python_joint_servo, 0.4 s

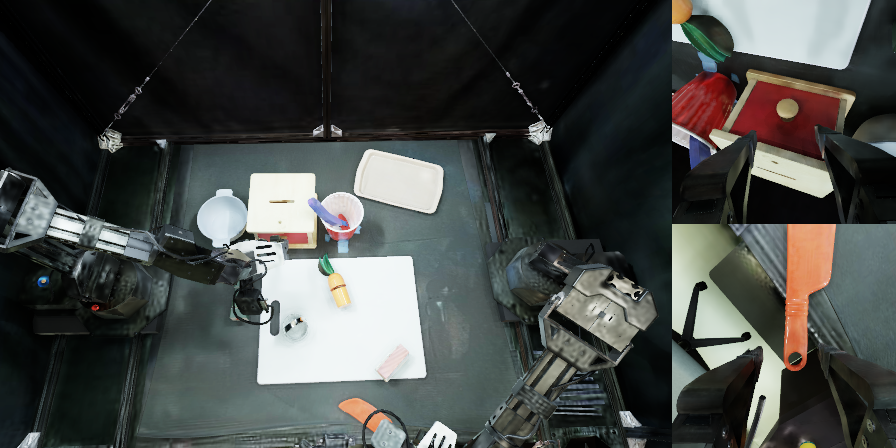R joints 50 30 -3 -12 61 93, -347 -142 40, 8 16 -98, 81 -58 -2, 47. L joints -6 -5 43 47 41 47, 76 124 100, 44 -35 -83, 4 93 -37, 50. Camera -239 9 919, 40 -3 -91, -3 -100 1
right.servo_j([0.874, 0.517, -0.053, -0.210, 1.070, 1.622])
right.gripper.move(0.047)
left.servo_j([-0.108, -0.087, 0.751, 0.812, 0.709, 0.817])
left.gripper.move(0.050)

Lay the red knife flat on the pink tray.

right.servo_j([0.868, 0.557, -0.031, -0.220, 1.036, 1.639])
right.gripper.move(0.046)
